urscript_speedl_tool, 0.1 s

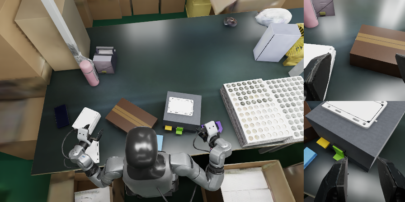R 235 917 326, -37 56 74, 90 4 43, 35. L -330 939 343, 31 29 91, 95 -4 -31, 80. Camera 1120, -2 88 47, 100 2 0

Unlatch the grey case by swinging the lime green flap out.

speedl(in_tool([0.024, 0.026, 0.036, 0.04, -0.02, -0.04]), a=5) # right
rq_move(255) # right
speedl(in_tool([-0.004, 0.001, -0.004, -0.01, -0.14, -0.01]), a=5) # left
rq_move(0) # left
